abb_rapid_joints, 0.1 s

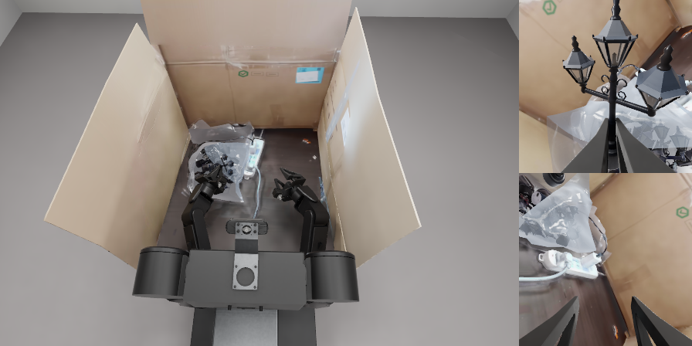R joints -4 -1 -6 -117 57 57 -15, 432 -98 173, 79 58 -18, 45 -37 81, 51. L joints 3 8 13 109 -47 -43 5, 468 138 159, 94 -34 -7, -30 -69 -66, 7. Camera -139 -39 1207, 49 2 -87, 2 -100 -1
T_ROB_R: MoveAbsJ [-4.1,-0.9,-5.5,-116.5,57.0,56.7,-15.3], vmax, fine, tool0;
T_ROB_R: g_MoveTo 51.3;
T_ROB_L: MoveAbsJ [3.1,8.4,13.3,109.0,-47.5,-42.6,5.2], vmax, fine, tool0;
T_ROB_L: g_MoveTo 7.1;

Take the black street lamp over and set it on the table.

T_ROB_R: MoveAbsJ [-6.9,-2.0,-5.3,-110.4,50.9,58.1,-17.4], vmax, fine, tool0;
T_ROB_R: g_MoveTo 51.9;
T_ROB_L: MoveAbsJ [3.4,7.6,13.5,107.9,-37.4,-41.0,4.0], vmax, fine, tool0;
T_ROB_L: g_MoveTo 0.0;
